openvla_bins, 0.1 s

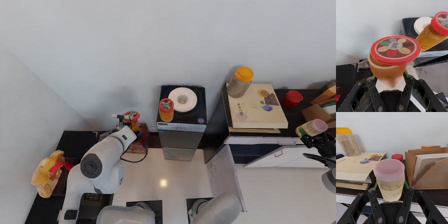R 746 92 787, -10 -71 70, 99 -12 2, 72. L -185 93 758, 10 -19 98, 99 8 -9, 75. Camera 1305, -4 -51 -86

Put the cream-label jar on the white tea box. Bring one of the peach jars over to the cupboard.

128 126 131 127 128 128 92 128 128 128 128 128 128 102
